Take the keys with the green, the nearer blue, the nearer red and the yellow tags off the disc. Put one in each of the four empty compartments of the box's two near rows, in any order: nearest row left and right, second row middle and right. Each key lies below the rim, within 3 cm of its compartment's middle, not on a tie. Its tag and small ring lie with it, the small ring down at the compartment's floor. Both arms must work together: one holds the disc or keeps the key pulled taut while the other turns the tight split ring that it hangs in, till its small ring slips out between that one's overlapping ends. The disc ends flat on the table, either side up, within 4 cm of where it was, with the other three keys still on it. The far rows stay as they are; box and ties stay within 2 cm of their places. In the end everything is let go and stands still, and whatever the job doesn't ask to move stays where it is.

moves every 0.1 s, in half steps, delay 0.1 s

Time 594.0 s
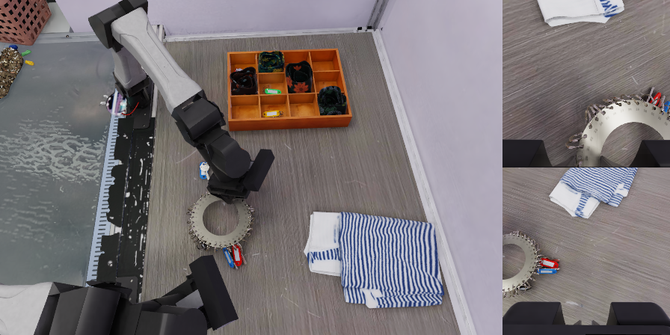C564 R474663260553581524541500409012 L484695327538588470459487410026

R496502496498502506500 L514542535508502494490
R496502496498502506500 L508548536512502497490
R496502494498502506500 L502552536514504499490
R496502494498502506500 L499548528512504501490
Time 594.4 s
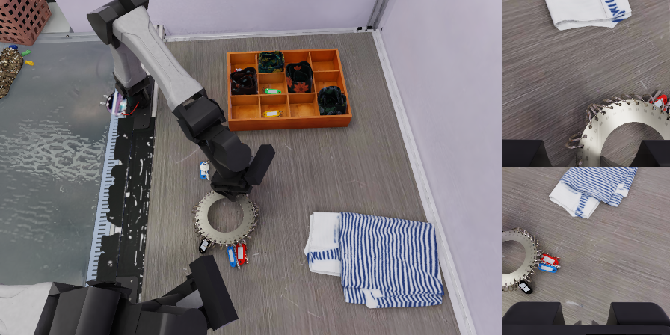C564 R474663260553581524541500409012 L485699331541586470459488409026

R496502496498502506500 L509532512504502496490
R496500496498502506500 L518522505
R496500496498502506500 L518524505
R496500496498502506500 L516524507
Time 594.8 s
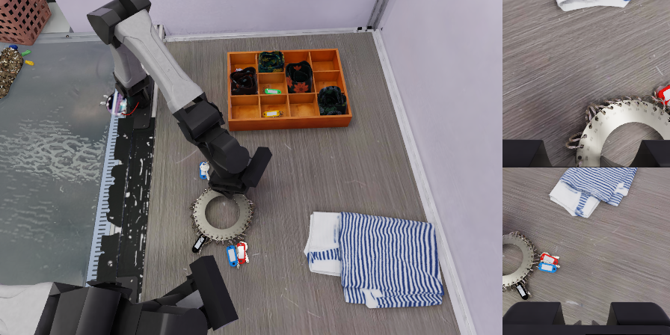C564 R474663260553582524540501409012 L484703333539588472458490410026

R496502496 L514526509
R496502496 L514522507
R496502496 L512518505
R496502496 L512514505
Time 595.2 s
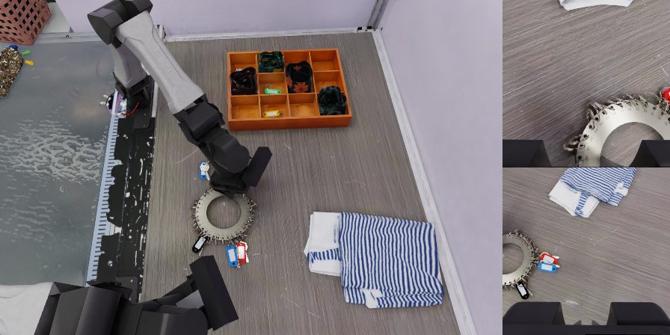C564 R474663260553582524540500409012 L484704334540587472458490410026

R496502496 L510516504
R496500498 L510516504
R498500498 L508516504
L508516504
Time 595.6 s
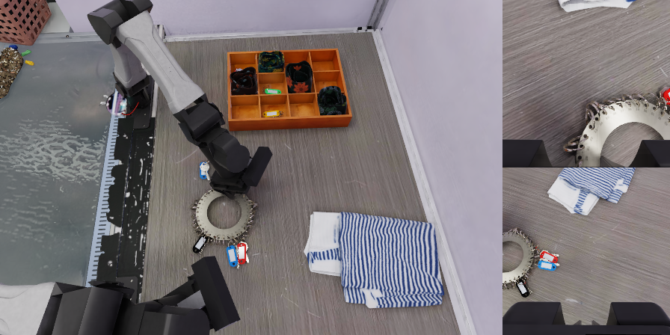C564 R473664260551583523540501408012 L485704334541587471458490410026

L508516504
L508516504
L508516504
L508516506
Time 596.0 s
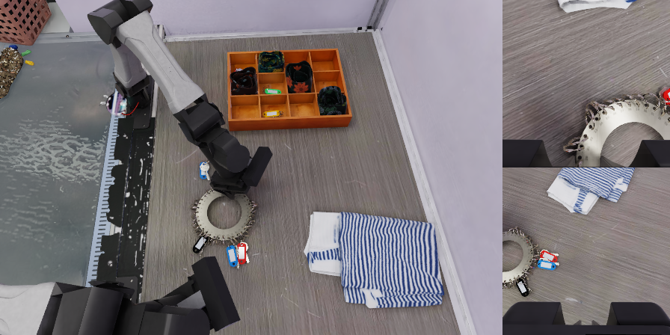C564 R473664259551583523540501408012 L485704334541587471458490410026

L506516506
L502514506
L500514508
L498514508
